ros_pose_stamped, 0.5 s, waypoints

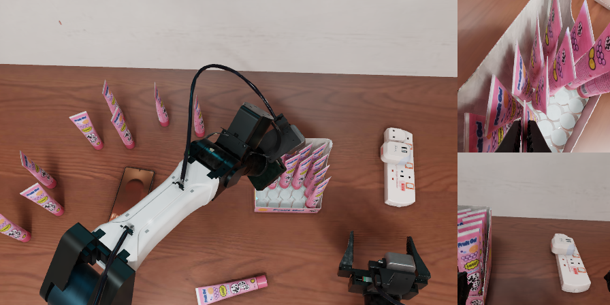R 242 -267 196, 99 -12 -6, -11 -98 15, 96. L 416 -86 157, 36 -55 -76, -84 -54 0, 4. Camera 75 -4 878, 44 2 -90, 4 -100 0
right_pose: {position: {x: 0.2421, y: -0.2673, z: 0.1959}, orientation: {x: 0.729, y: 0.011, z: 0.678, w: 0.093}}
right_gripper: {position: 0.0956}
left_pose: {position: {x: 0.4162, y: -0.0863, z: 0.1567}, orientation: {x: 0.823, y: -0.450, z: 0.306, w: 0.165}}
left_gripper: {position: 0.0036}

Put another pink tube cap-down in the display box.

right_pose: {position: {x: 0.2421, y: -0.2672, z: 0.1959}, orientation: {x: 0.728, y: 0.011, z: 0.679, w: 0.093}}
left_pose: {position: {x: 0.4149, y: -0.0855, z: 0.1576}, orientation: {x: 0.823, y: -0.450, z: 0.306, w: 0.165}}
left_gripper: {position: 0.0198}
